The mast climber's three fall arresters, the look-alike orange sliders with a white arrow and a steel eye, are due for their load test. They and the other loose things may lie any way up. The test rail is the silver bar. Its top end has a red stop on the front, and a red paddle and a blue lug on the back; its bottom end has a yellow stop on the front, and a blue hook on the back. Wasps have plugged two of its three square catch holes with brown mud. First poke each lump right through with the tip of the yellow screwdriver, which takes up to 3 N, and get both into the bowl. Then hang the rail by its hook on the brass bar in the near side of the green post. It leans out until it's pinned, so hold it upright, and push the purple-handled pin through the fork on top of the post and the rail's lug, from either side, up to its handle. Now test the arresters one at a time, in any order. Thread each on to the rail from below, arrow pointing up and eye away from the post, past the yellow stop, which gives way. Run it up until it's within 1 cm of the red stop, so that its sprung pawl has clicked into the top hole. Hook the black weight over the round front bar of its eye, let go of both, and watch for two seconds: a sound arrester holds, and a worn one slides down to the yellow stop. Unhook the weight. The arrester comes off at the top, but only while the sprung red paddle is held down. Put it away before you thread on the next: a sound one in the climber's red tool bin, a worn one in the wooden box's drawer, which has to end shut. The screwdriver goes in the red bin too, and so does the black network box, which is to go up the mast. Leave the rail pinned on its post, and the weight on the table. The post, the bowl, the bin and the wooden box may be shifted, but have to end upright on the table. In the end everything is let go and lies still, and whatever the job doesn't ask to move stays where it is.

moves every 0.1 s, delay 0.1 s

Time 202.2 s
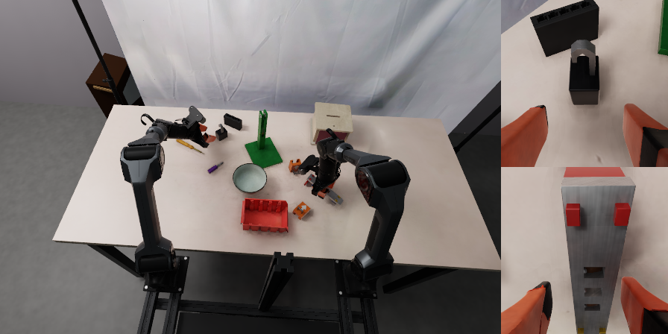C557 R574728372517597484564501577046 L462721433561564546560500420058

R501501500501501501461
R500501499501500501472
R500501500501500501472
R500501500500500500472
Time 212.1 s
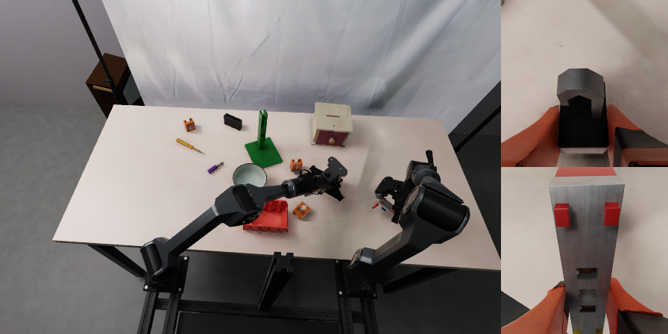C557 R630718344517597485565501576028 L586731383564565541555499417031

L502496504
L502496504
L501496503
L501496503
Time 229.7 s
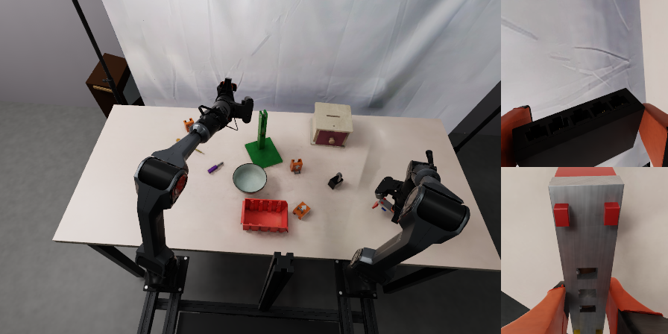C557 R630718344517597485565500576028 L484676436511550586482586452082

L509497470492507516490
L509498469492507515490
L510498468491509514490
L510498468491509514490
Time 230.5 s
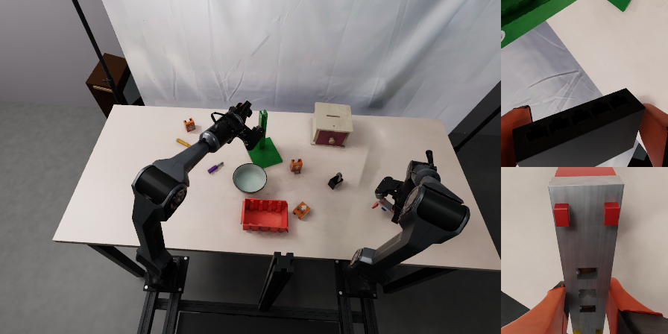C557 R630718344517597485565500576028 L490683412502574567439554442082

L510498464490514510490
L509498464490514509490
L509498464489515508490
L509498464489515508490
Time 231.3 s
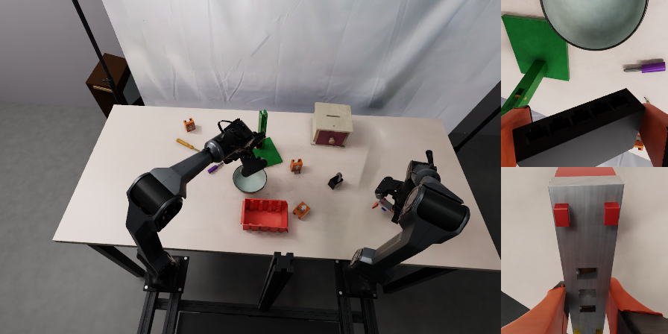C557 R630718344517597485565500576028 L495689386499591541410518460082

L515503466491515504490
L520508469493513503490
L519506478496509502490
L520510480498507501490
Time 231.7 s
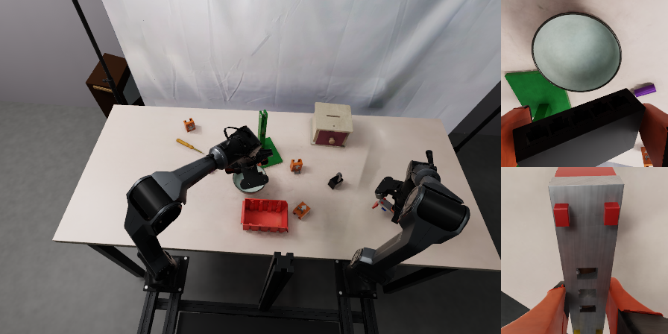C557 R630718344517597485565500576028 L499691373499595531403507476082

L522515481498507502490
L525521478498507502490
L518514487499504501490
L518513487499503501490
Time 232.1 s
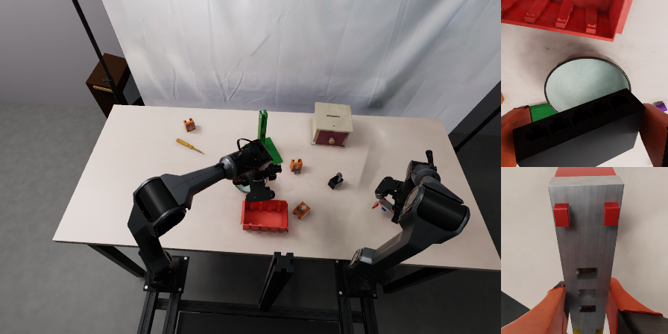C557 R630718344517597485565500576028 L505697364497596526401501486082

L520515484500505501490
L522519480499506502490
L518514486500504501490
L515512488501504500490
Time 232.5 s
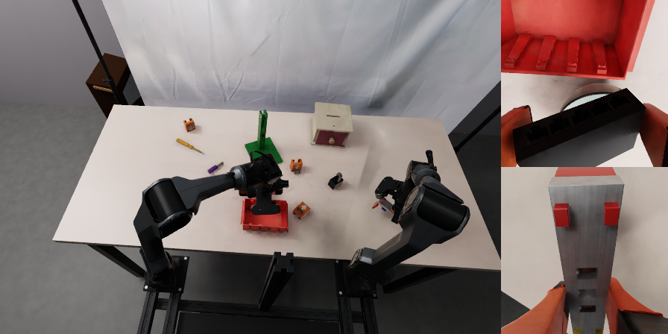C557 R630718344517597485565500576028 L510704356494597523400495494082

L514511489501503500490
L513511489501503500490
L513510490501503500490
L512507493502502499490
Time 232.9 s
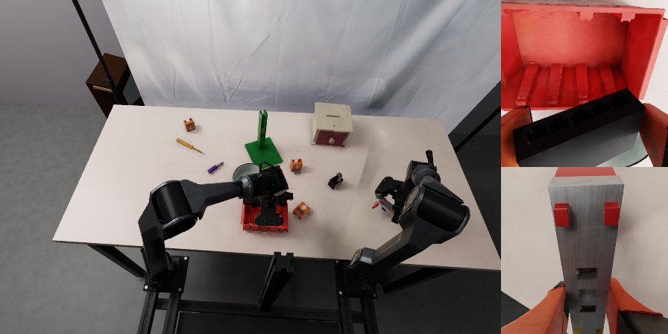C557 R630718344517597485565500576028 L513708350492597522400492500082

L510505497502501499490
L508503499502501499490
L507503500
L508503500502500498490
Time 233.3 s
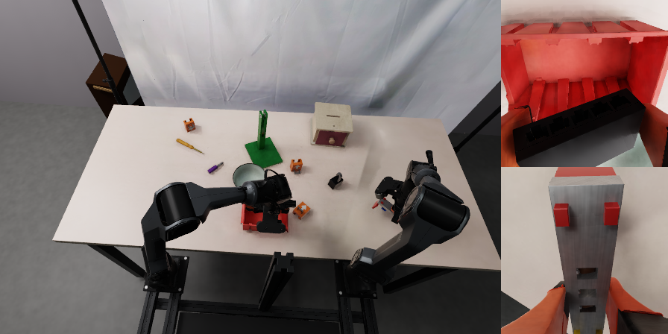C557 R630718344517597485565500576028 L514711346491597522401490503082

L508503500502500498490
L508503500501500498490
L507502501501500498490
L506500503
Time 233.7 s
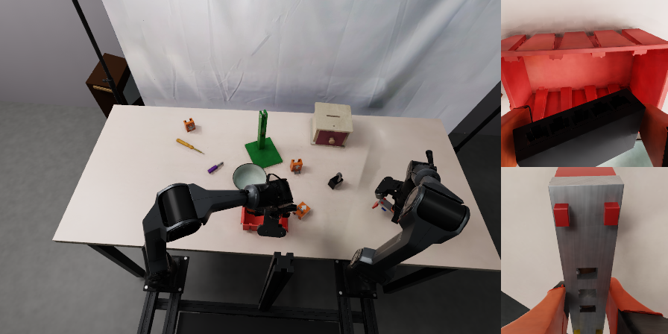C557 R630718344517597485565500576028 L515712344491597522401489505082

L506499504
L506499505502499498490
L506499506502499498490
L506498506502499497490
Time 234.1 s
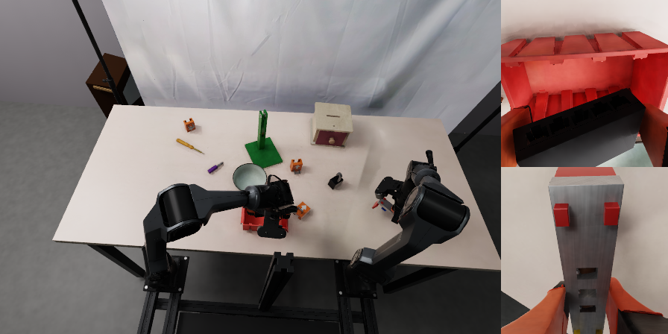C557 R630718344517597485565500576028 L515713344490597522401489506082

L505497506502499497490
L504497505
L503497503
L502498502
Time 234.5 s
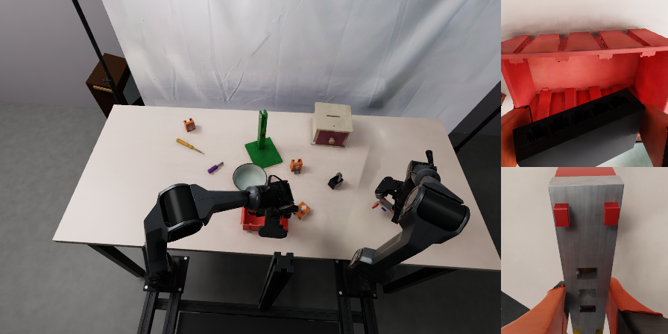C557 R630718344517597485565500576028 L516713344492597523401490505082

L501498501
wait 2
L501509500
L501518500
L500526500
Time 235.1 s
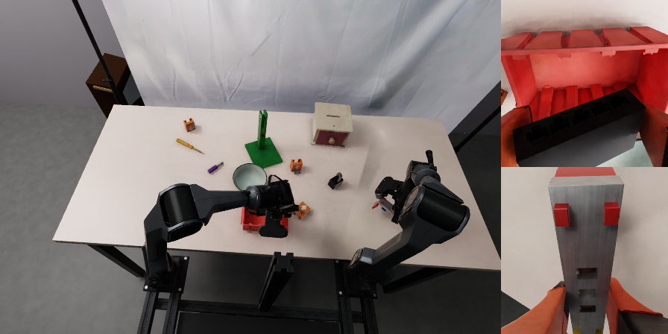C557 R630718344517597485565500576028 L517713345493597524401491505082

L497531499499499502490
L496523498
L496520498
L496519498
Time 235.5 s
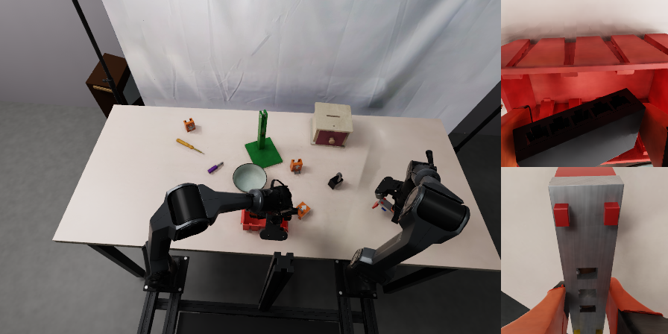C557 R630718344517597485565500576028 L517721345493597524400492504082

L496518498
L497517499
L496515499
L496513498
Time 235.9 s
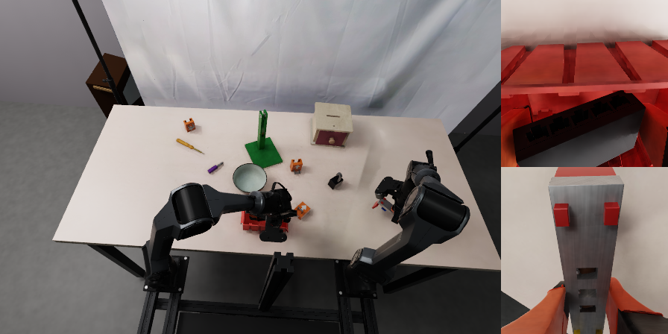C557 R630718344517597485565500576028 L518725345493597524400492504082

L495513498
L495512498
L496511498
L496510498
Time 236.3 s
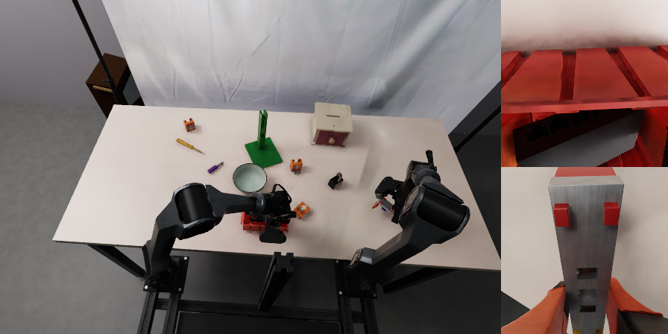C557 R630718344517597485565500576028 L517728345493597524400492504082

L496509498
L495507497
L495506497
L495505497
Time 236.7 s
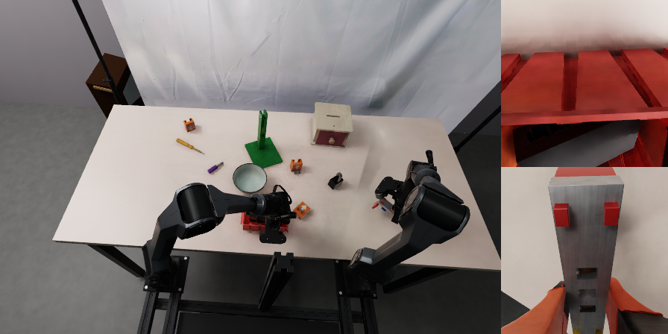C557 R630718344517597485565500576028 L518729345493597524400492504082

L495505497
L495505497
L496504498
L498502499499500501514
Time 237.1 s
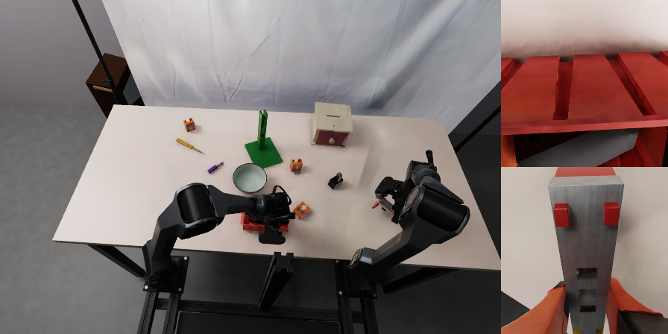C557 R630718344517597485565500576028 L517730345492597524400491504082

L499501499499500500514
L500500500500500500511
hold
hold
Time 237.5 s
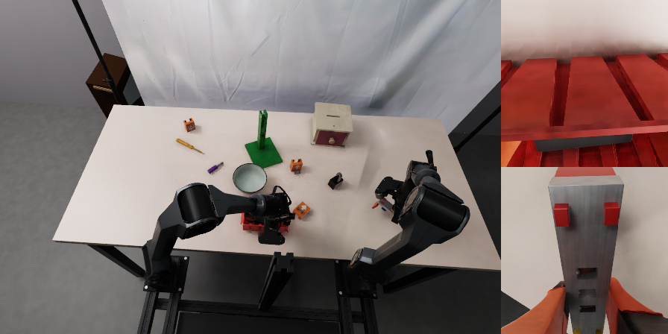C557 R630718344517597485565500576028 L516730345492597523401490504094

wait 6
L500483500
L499466500
L497453503
L497447505500499499500
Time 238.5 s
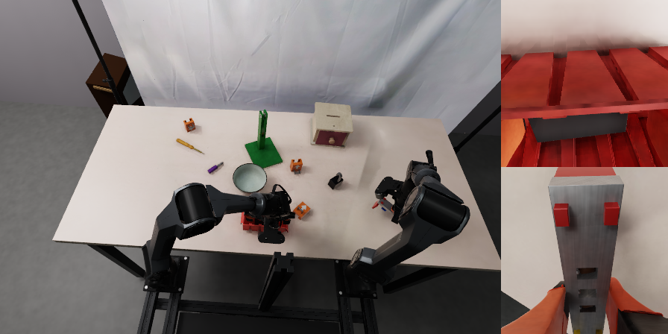C557 R630718344517597485565500576028 L516726345491597524401489504094

L489456513500495498500
L481466523500490498500
L481477522500490499500
L479482524500490499460
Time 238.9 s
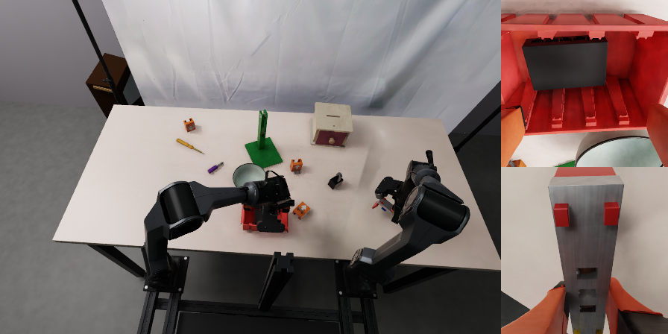C557 R630718344517597485565500576028 L513713350490597524400490499094

L476484526500489498460
L473483529500487497464
L473485532500486497483
L473487533500486498494
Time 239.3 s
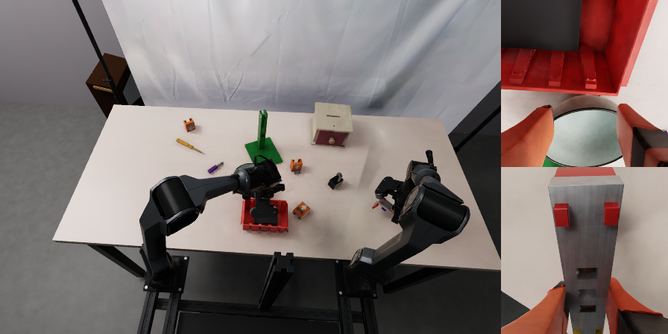C557 R630718344517597485565500576028 L505710360488597523401491486046

L475489532501487498500
L476493533501488498500
L477497534500487498500
L478500536500487498500
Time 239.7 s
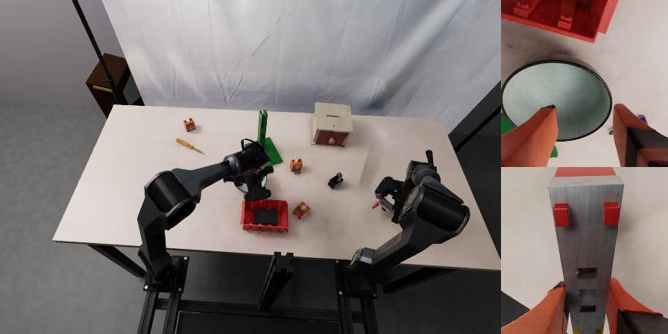C557 R630718344517597485565500576028 L497708371486597522404493471043

L476502535500487498500
L474502534500488498500
L474502533500488498500
L473502533501488498500
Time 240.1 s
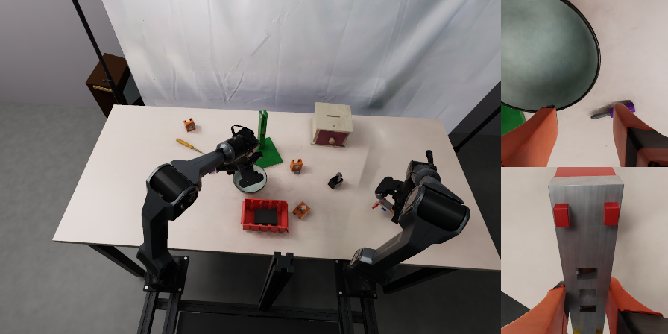C557 R630718344517597485565500576028 L489709383484597521410494458043

L472502532501488498500
L471502531501488498500
L470503531501488498500
L468503529501489498500
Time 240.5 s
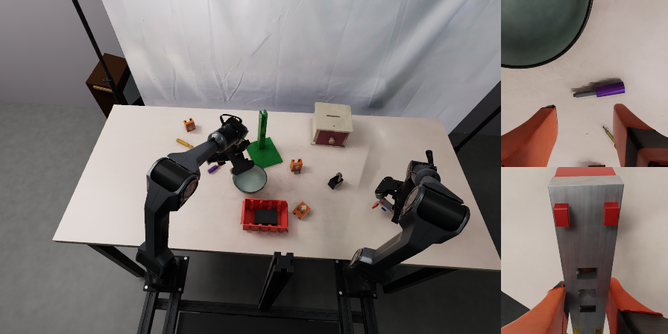C557 R630718344517597485565500576028 L479710393482597519416495446043

L467503528501489498500
L467503528501489498500
L468504528501489498500
L469504528501489498500
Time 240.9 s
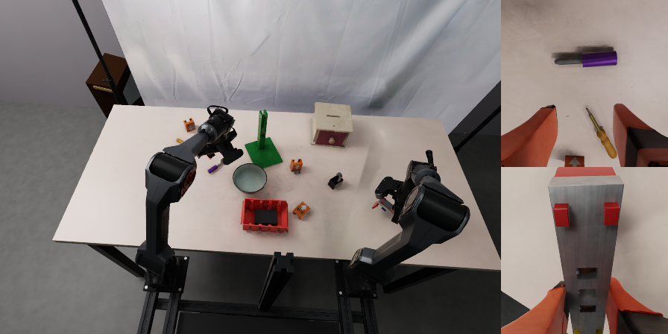C557 R630718344517597485565500576028 L468712403480597517424496435043

L469506528501490498500
L469507529501490498500
L470507528501491499500
L469508527500491499500
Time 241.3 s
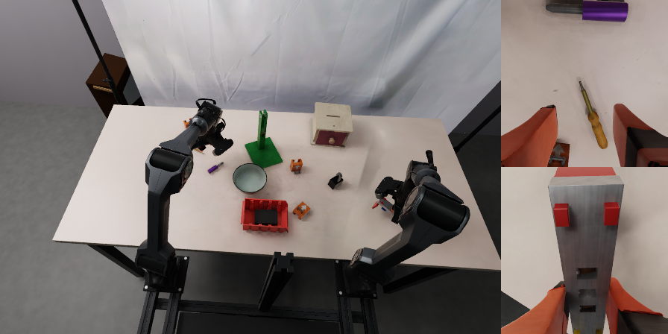C557 R630718344517597485565500576028 L458715413480596517432498427043

L468509525500491499500
L467510524500491499500
L469510520500492498500
L472508516500493498500
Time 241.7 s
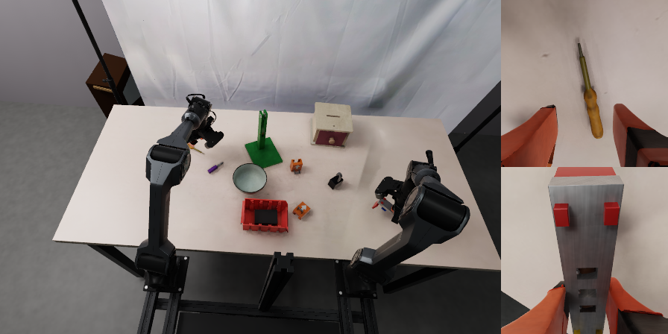C557 R630718344517597485565500576028 L448720422478596515439499421043

L477506513500494498500
L482504510500495499500
L486503508500496499500
L490501505500497499500
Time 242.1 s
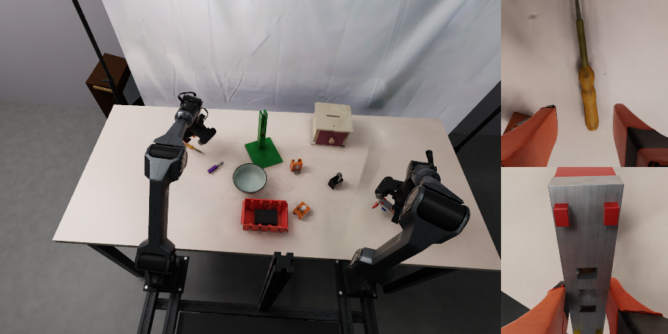C557 R630718344517597485565500576028 L440723427478597514444499417043

L491500504
L491500503500498499500
L491500503500497499500
L491500503500497499500
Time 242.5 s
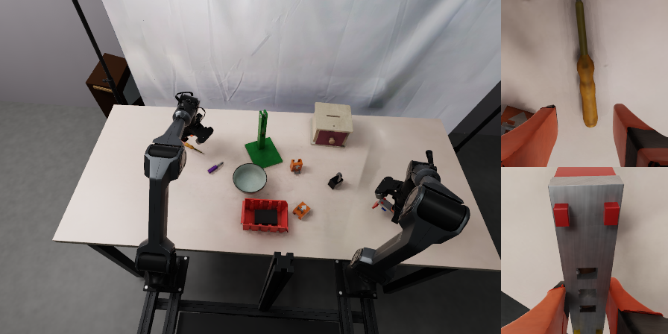C557 R630718344517597485565500576028 L437724428478596514446500416043

L491500504500497499500
L493500503
L495499501
L497498500
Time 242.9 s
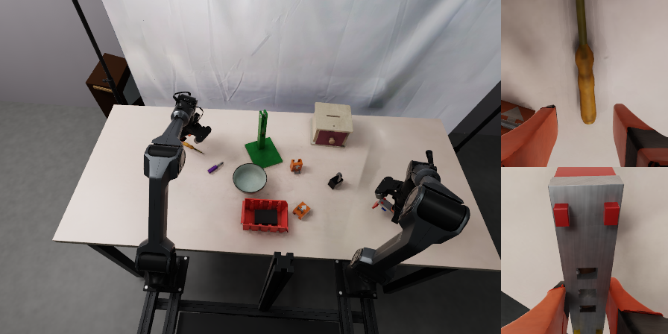C557 R630718344517597485565500576028 L435725429477596513448500415043

L499497500
L499497500
L499497500
L499498500
hold
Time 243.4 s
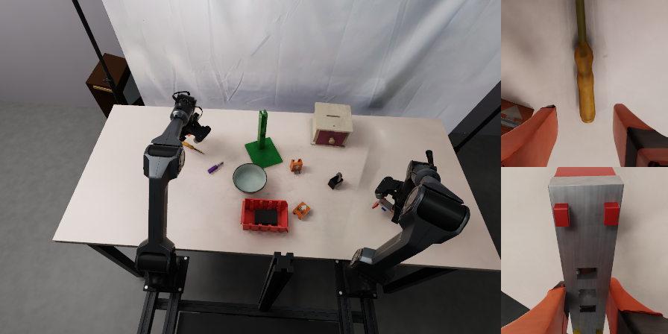C557 R630718344517597485565500576028 L435725430478597513448500414043

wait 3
L498508502
L497514502
L496518503501499500500
L496518503
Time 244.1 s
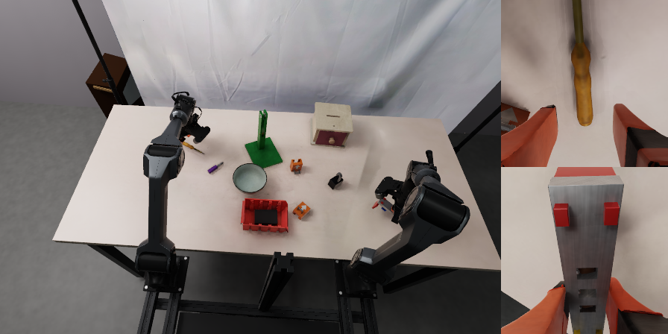C557 R630718344517597485565500576028 L434727429478597512449499414043

L497516503
L497514502
L497511502
L497511502
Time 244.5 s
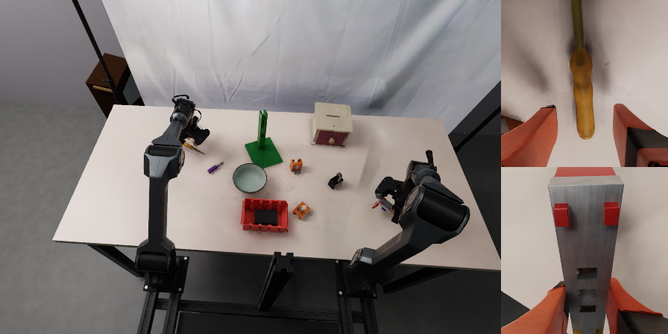C557 R630718344517597485565500576028 L433731430478597513448500414043

L497511502
L497509501
L498508501
L498507501
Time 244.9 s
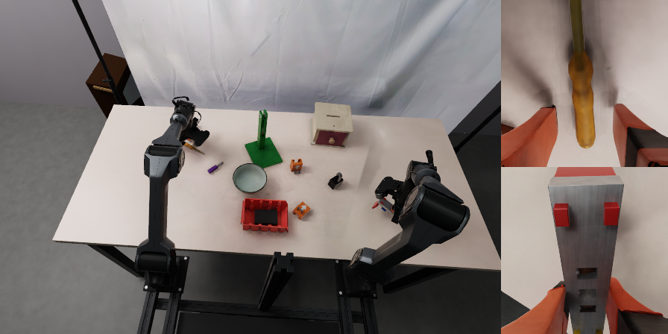C557 R630718344517597485565500576028 L433733430479597513449500414043

L498506501
L498504500
L498503500
L498503500
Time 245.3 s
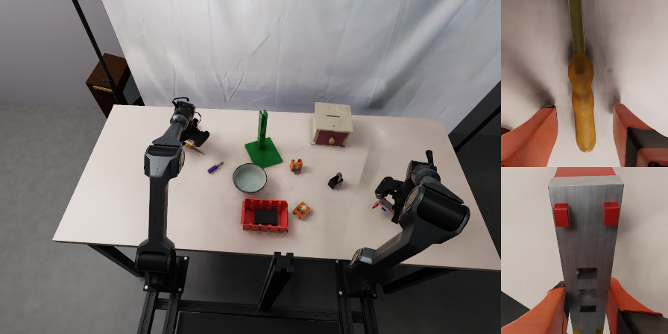C557 R630718344517597485565500576028 L433734430479597512449500414043

L499502501500499500460
L499501501500500500460
L499500500500500500474
L499499501500500500486
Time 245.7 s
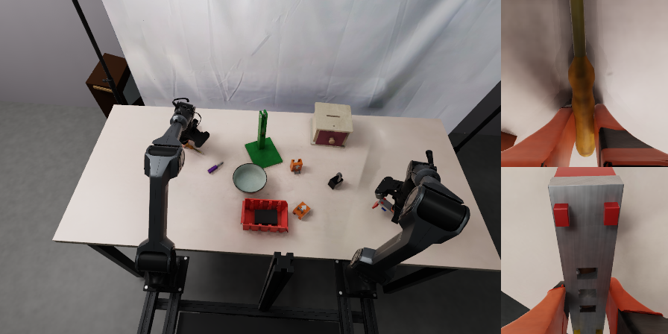C557 R630718344517597485565500576028 L433735430479597512449500414016

L499499501500500500486
L499499500500500500486
L500499501
hold
hold
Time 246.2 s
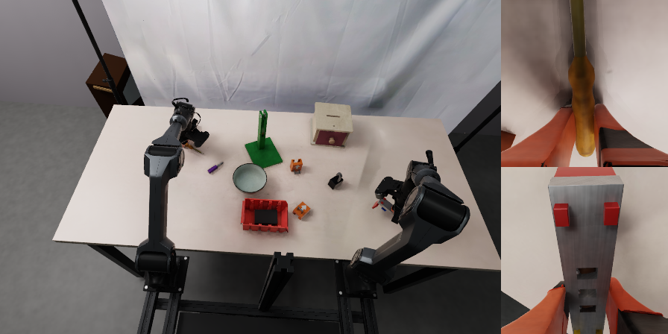C557 R630718344517597485565500576028 L432735431479597512449500414016

hold
hold
L502487494
L503474487
L504469482500498499490
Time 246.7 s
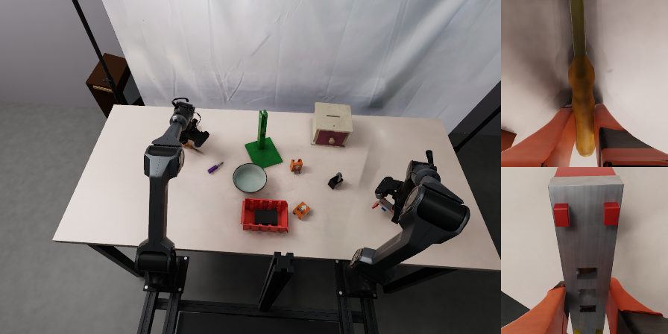C557 R630718344517597485565500576028 L432734430479597512449500414016

L505466481500495499490
L507477479500489497490
L508487477500483496490
L510495476499479495490
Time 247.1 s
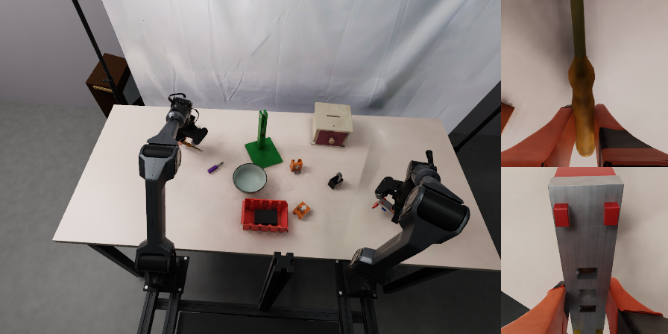C557 R630718344517597485565500576028 L432725425479597512456501410016

L512498476499477494490
L513498476500477494490
L513497476500476494490
L513497476500476494490
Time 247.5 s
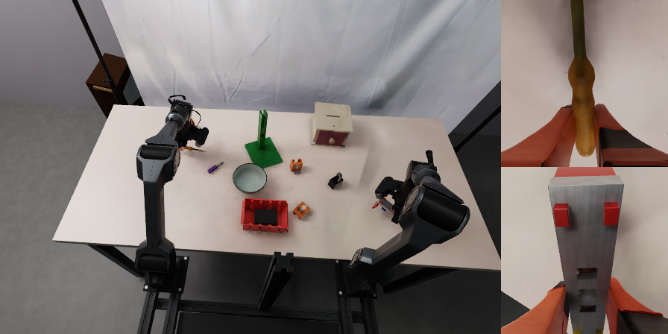C557 R630718344517597485565500576028 L434725418481598506479502402016

L513497477500476495490
L513497476499476495490
L512497475499476496490
L512497474499475496490
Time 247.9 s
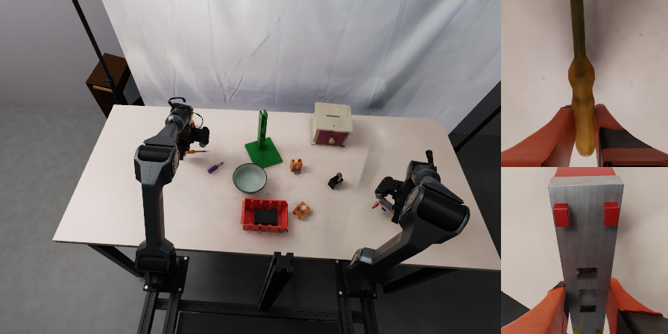C557 R630718344517597485565500576028 L437725411484599501506502400016

L512497473499475496490
L512497473498475497490
L512498474498476497490
L511498473498476498490
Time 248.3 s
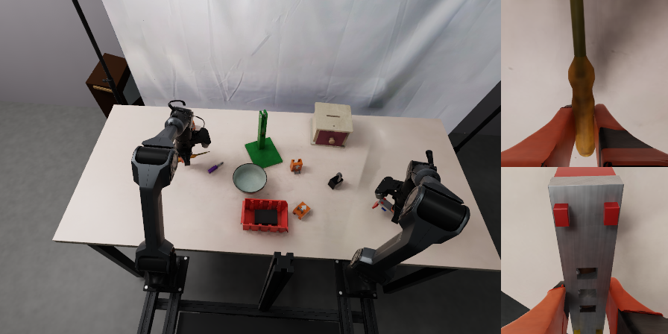C557 R630718344517597485565500576028 L439725403486599496532500405016

L511497473498476498490
L511497472498475498490
L511497472498475498490
L511497472497475499490
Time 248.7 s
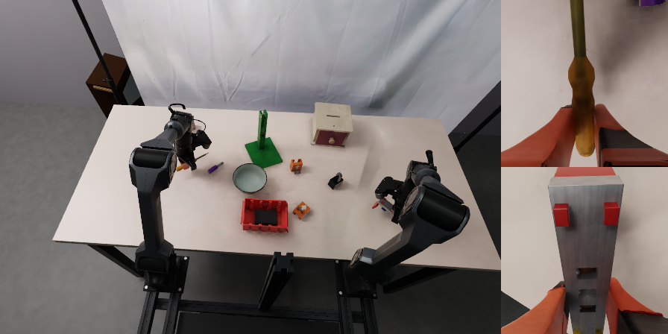C557 R630718344517597485565500576028 L441725395489599491556499417016

L511497472497476500490
L510498471497476500490
L510498471497476500490
L510498471497475500490
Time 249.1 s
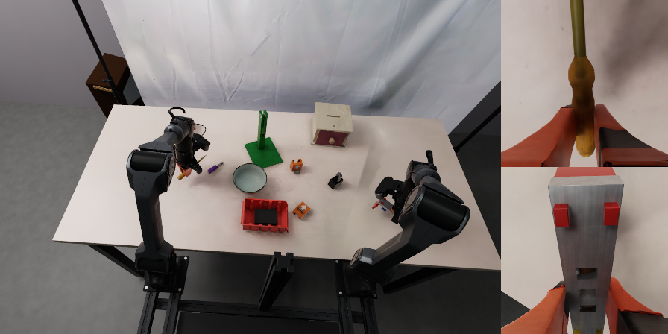C557 R630718344517597485565500576028 L443725387491598485576498435016

L510497471497475501490
L510497470496475501490
L509497470496476502490
L508500474496478502490
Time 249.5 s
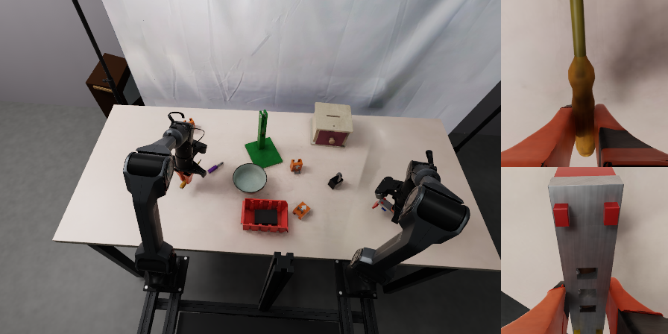C557 R630718344517597485565500576028 L444725379493598480591498458016

L508503478497480502490
L508509489498486501490
L507514498499491500490
L506514503500495499490
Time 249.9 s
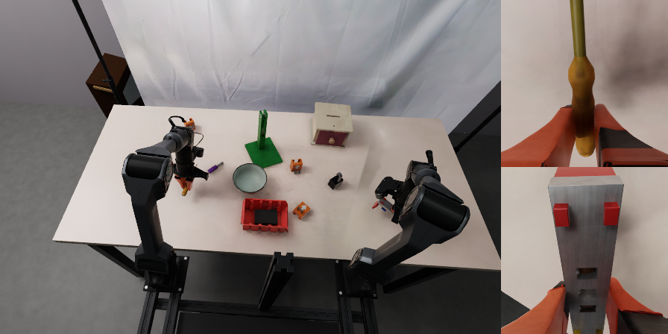C557 R630718344517597485565500576028 L446726373494597476597500477016

L505515503499497499490
L504513504
L504512505
L504510505
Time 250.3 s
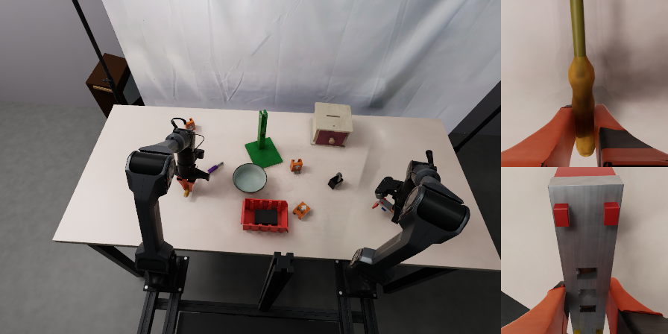C557 R630718344517597485565500576028 L446731374495597475598500479016

L504507503
L504507502
L504508501
L504507501
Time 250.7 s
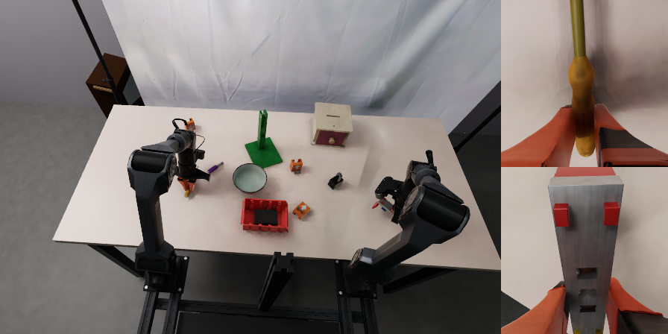C557 R630718344517597485565500576028 L446733375495597475598500479016

L504506500
L504505499
L504504499
L504504498
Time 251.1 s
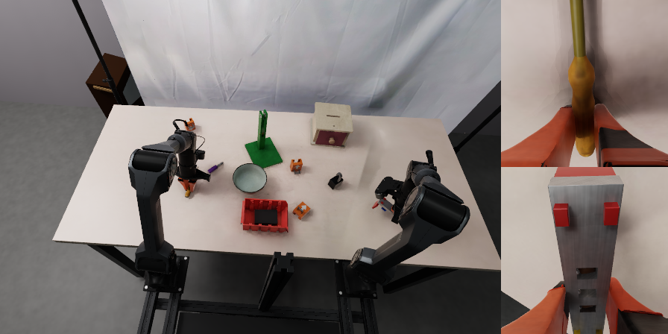C557 R630718344517597485565500576028 L446734376495597476598500479016

L504503498
L504503498
L503502498
L504502498
L503502498500499500520
L502502498500499500520
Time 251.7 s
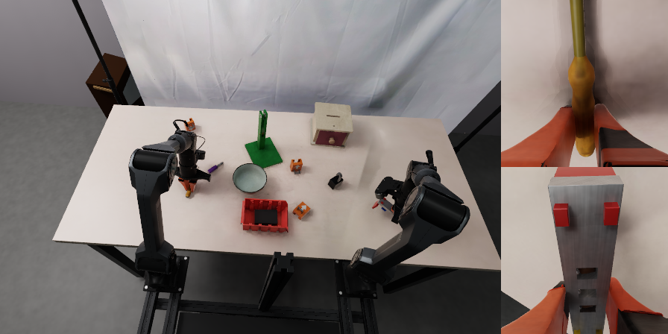C557 R630718344517597485565500576028 L447735376495597476598500480018

L501501498500500500515
hold
hold
hold
